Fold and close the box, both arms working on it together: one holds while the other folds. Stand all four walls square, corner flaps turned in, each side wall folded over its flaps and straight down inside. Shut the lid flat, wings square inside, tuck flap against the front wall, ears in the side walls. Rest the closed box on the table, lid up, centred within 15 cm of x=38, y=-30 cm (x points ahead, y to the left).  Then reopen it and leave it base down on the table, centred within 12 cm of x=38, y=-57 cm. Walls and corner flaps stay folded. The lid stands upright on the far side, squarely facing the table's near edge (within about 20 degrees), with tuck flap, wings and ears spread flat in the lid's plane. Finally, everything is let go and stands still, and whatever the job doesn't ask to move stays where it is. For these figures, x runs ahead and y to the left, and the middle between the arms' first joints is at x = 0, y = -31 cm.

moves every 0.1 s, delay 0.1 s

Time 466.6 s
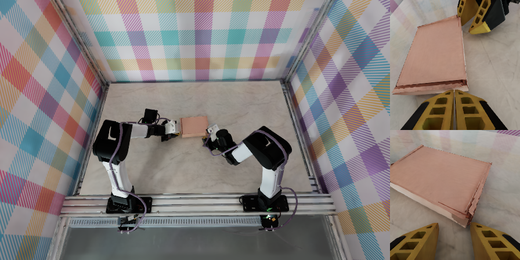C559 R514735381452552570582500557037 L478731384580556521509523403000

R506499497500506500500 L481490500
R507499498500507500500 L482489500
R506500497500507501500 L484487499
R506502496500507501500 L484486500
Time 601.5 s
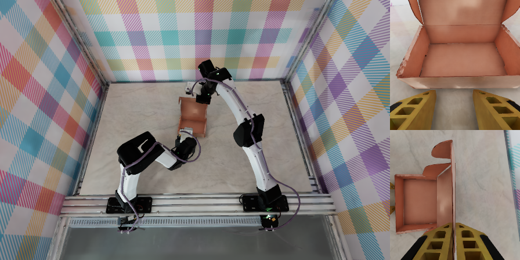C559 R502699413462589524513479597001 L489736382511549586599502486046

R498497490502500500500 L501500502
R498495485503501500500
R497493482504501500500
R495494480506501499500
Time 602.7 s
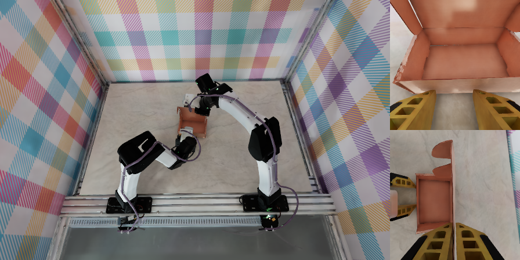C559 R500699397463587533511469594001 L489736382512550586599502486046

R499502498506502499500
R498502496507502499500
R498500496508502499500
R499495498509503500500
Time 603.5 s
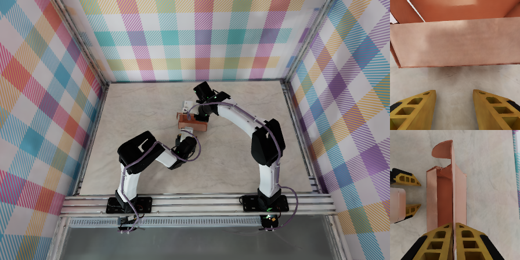C559 R500704394465587535510466594001 L489736382512550586599501486046

R500486505506502502500
R499486505506502502500
R499487504505502502500
R498490503504501501500
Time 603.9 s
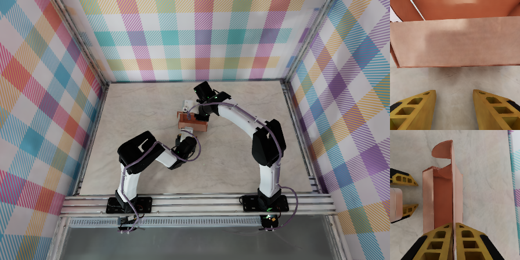C559 R500702395465586538512463592001 L489736382512550586599501486046

R498495501
hold
hold
hold
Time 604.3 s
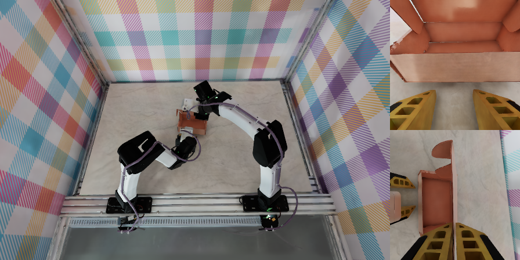C559 R499700395465584541512461591001 L489736382512550586599501486046

hold
hold
hold
hold
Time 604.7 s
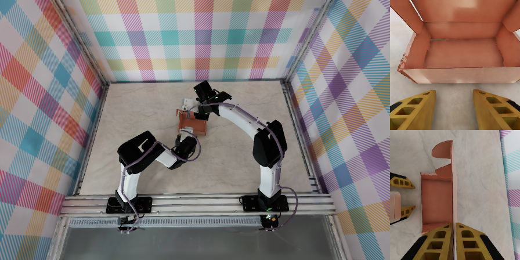C559 R499700395465584541512461591001 L489736382512550586599501486046

hold
L492498498499500499500
L484495497
L477493495497501498500
L474490491496502497500
L479487492494510495493
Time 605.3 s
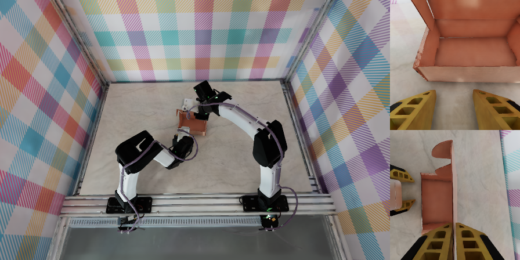C559 R499700395465584541512461591001 L482736383509551586599501489046

L482489492492517494493
L483494492489523495492
L487496489488527495500
L492497486488530495494
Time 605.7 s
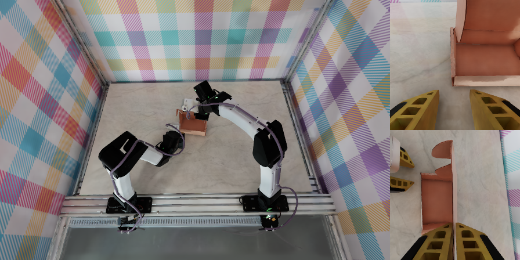C559 R499700395465584541512461591001 L473731386521554582598493480036

L494499482487532495500
L495501479486533495494
L496501477486534495500
R500502499 L501498481491534500495
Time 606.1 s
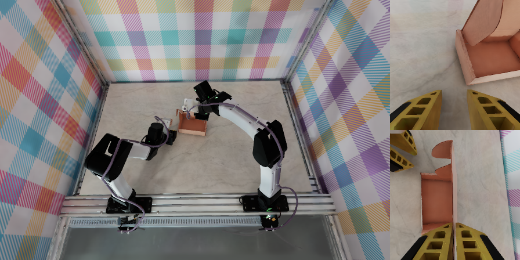C559 R499700395465584541512461591001 L465731386538561569591486462029

R500503499501500500500 L506492488497534504500
R500504498502500500500 L509486494502534507495
R499503497503500500500 L506487496504534509500
R499499498504500500500 L502490496504532510494
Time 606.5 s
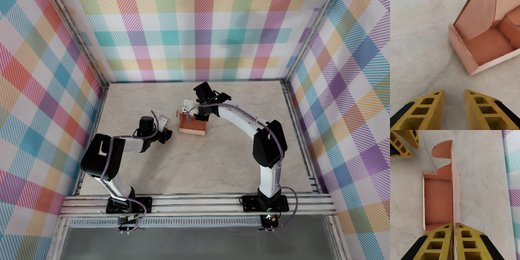C559 R499702394465585541512461591001 L463729388549564560582490443024

R499496499505500500500 L500494495503532511500
R500493501506501501500 L500499493501531512495
R501493501506501501500 L500502492500531512500
R500493501506501500500 L499503491500531512495
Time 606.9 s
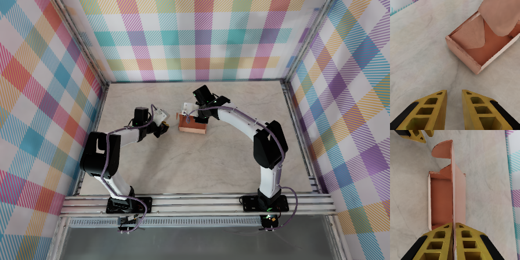C559 R499705393465584542511459591001 L460724394554566552564509423016

R500493501506501500500 L498502490500531511500
R500494501506501500500 L498502490500530511495
R501494501506501500500 L498501490500530510500
R501495500507501500500 L504501490496529506500
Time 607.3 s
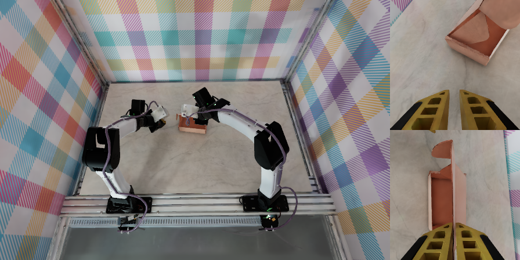C559 R499705392466583544511457590001 L457722398554571545545521413011

R500495499507501500500 L508502490493529502500
R500496498508501500500 L512502489490528498500
R499495499508501500500 L513502486488528496500
R499494499508501501500 L514500485487527495500
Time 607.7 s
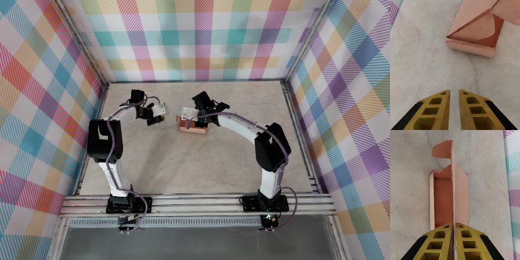C559 R499707390467582547510454588001 L456721404557575533521526406010

R499494500508501501500 L514498484486527495500
R499493500508501501500 L514497483486527494490
R499493500508501501500 L513497481485526494490
R499492501507501501500 L511499475484519493500
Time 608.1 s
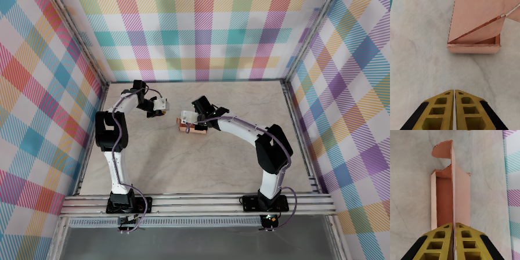C559 R499709389467580550510450586001 L458720410561577519498525403000

R499493500508501501500 L509500469485512493500
R499494500509501501500 L508499466485507493500
R498495499509500501500 L508498471487505493500
R498495500509500501500 L508497475488503492500
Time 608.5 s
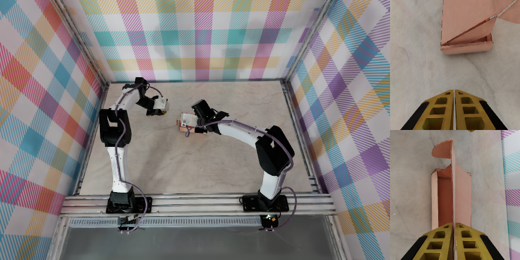C559 R499711387468578554509446584001 L459721409562578508487521403000

R498495501509500501500 L508497478489502492500
R498494501510500501500 L507497482490501493500
R498492502509500501500 L506498485492501495500
R498489504508500501500 L504499489494501497500
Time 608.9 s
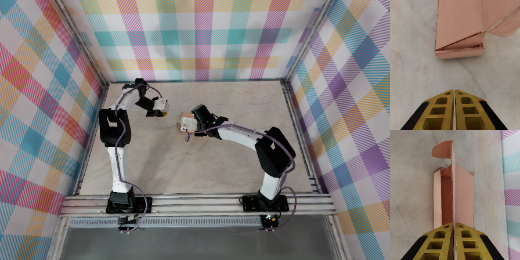C559 R499713385468576556509443582001 L460720405565576503486517402000

R498487505507500501500 L502500493496500498500
R498487505506500501500 L501500497
R498488504505500501500
R499488504504500501500
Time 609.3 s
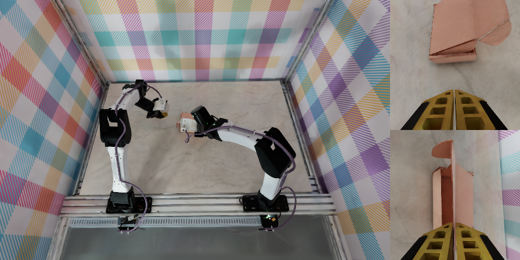C559 R499713385469575558509441580001 L461719403567574500486513402000

R499490503504500501500
R499492503
R499496502
hold
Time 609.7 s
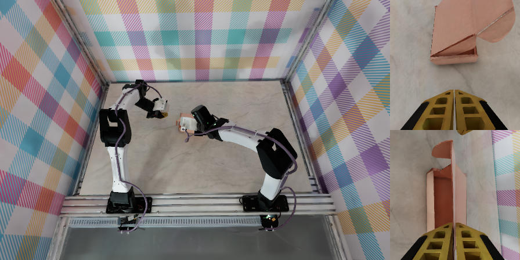C559 R498710386468572561510438578001 L461719403568574500486512402000

hold
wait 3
R500504498501500500500 L506499501
R499507497502500500500 L512496502
R499510495503500500500 L518494503501499502500
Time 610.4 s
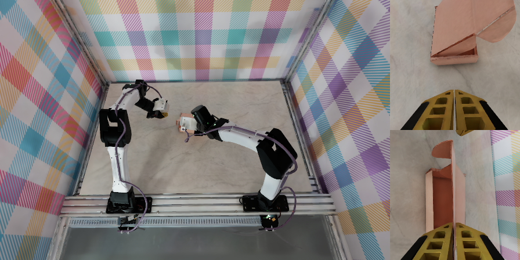C559 R498710386468572562510438577001 L461719403568574500486512402000

R500510496504500499500 L522492505
R500508497505501499500 L526490506502499502500
R500507498505501500500 L525489507503499502500
R500507498505501500500 L525493506503499503500
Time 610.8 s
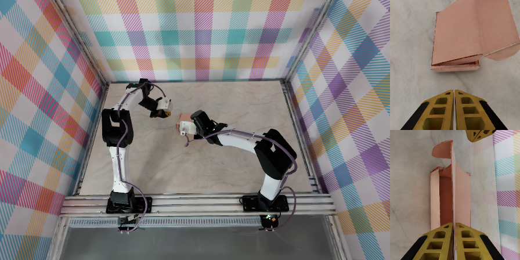C559 R498714384468570564509435575001 L467718403567574499487510401000

R501508498505501500500 L526496504503499503500
R500507499505501500500 L528498503503499503500
R500508499505501499500 L529499502504499503500
R500508499506500499500 L528499502504499503500
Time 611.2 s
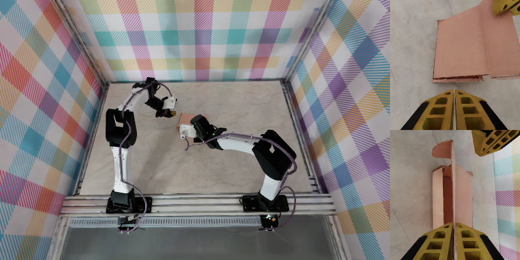C559 R498717383468567567509432573001 L473718403566575499487510401000

R500510499505500499500 L528500501504499502500
R500511500504500499500 L525503500503499502500
R500510501504501499500 L522506500503499502500
R500511501503501499500 L518508499502499502500
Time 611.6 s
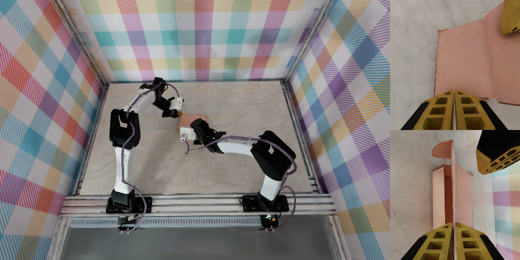C559 R498718382468564570508428569001 L481718403565576499487510401000

R501513500 L516510499502499502500
R501513501 L514510499
R501513501 L511509499
R501514500 L510509499
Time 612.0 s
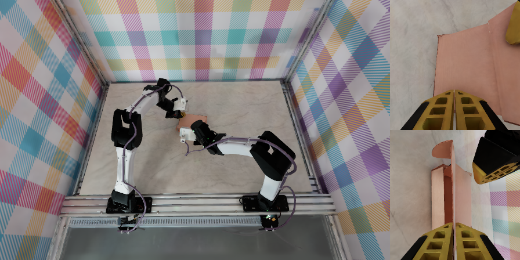C559 R498718382468561572509426567001 L485719402565576500487510401000

R501516500500501498500 L510509499
R501518499 L512510498
R501518499 L513511497
R501516500 L511511498
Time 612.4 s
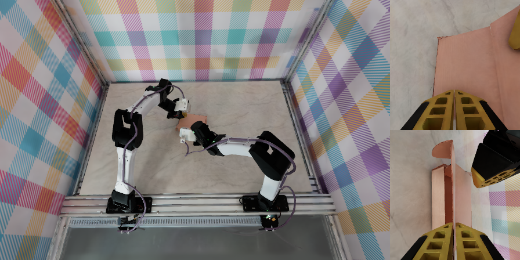C559 R497719382468560573509425565001 L487720402565576500488511401000

R502514500 L508510499
R502514500 L505509499
R502514499498500497500 L505508499
R502514499498500497500 L504508499
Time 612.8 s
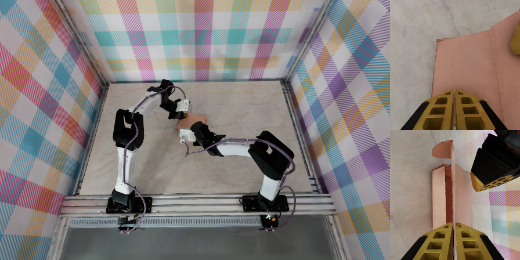C559 R497719382468560574510425565001 L488721402565576500488511401000

R502512499 L504507499
R502508499 L504506499
R501503500 L503503499
hold
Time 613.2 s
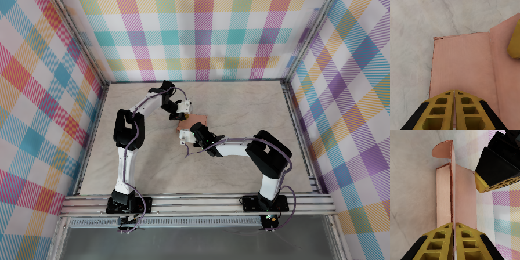C559 R498722382469561573508425566001 L489722402564577500487511401000

hold
hold
hold
hold
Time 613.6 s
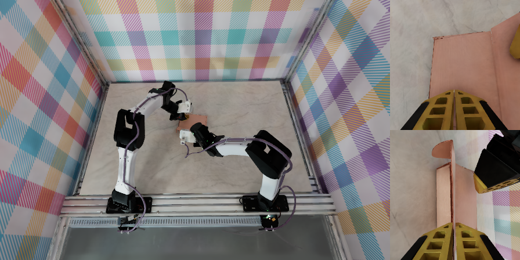C559 R498722382469561573508426566001 L489723402564577501487512402000

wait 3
R501502500 L500501500
R501504500501500500500 L500504500
R500505500 L501506500
R500506500 L501507500
R500506500 L501508501
R500505500502500500500 L502509501
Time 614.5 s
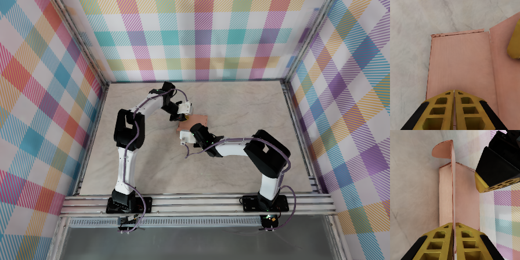C559 R498724382470562573507426566001 L489724401564577501487511401000

R499503500 L502508501
L502508501
L501508501
R499500499 L501508500
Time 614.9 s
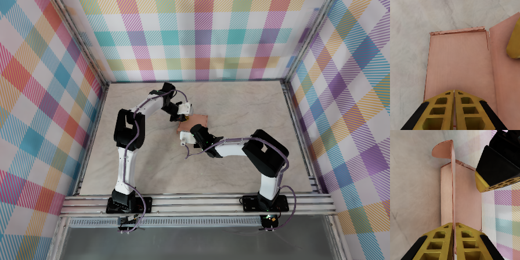C559 R498725382470561573507425566001 L489725402564577501487512402000

L501509500
R499501499 L501509500
L501509500
L501509500
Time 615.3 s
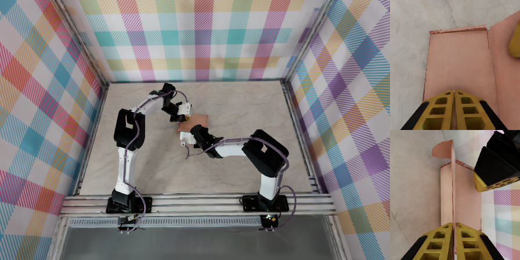C559 R498725382470560574507424565001 L489726402564577502487513402000

L501509500
R499501499 L501509500
L501508500
L501507500
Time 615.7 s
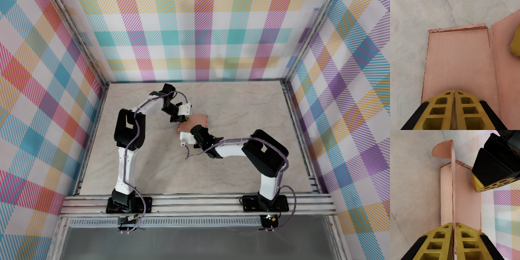C559 R498725382470560574508424565001 L489727402564577502487512402000

L501506500
L501505500
L501505500
L501505500
L501503500
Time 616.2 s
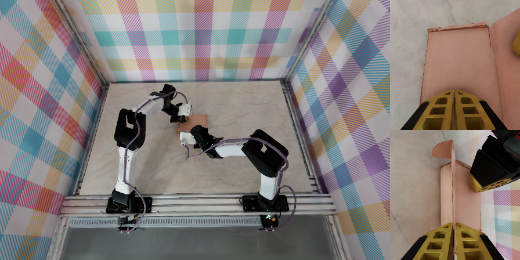C559 R498725382470560574508424565001 L489728402564577501487512402000

L501503500
L501503500
R500500500 L500500500
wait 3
R500501499500500500514
R500502498500500500508 L500501500
R500503497500500500510
R500502497 L500502500
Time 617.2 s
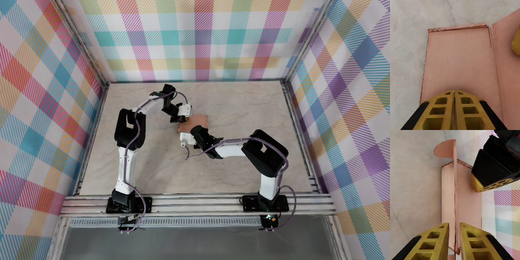C559 R498726381470561574507424565010 L489728402564577501487512402000

R499503496499500501510 L500502500
R499504495497501502507
R498504494495501502510
R498507492494501503507 L500502500
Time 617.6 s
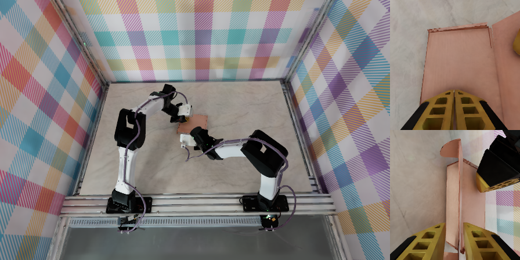C559 R498727380470561573506425566021 L489728402564577501487512402000

R498506485494501502500 L499502500
R497505480495501502500 L499502500
R498505475496501501500 L499502500
R499501475497501501500 L499502500
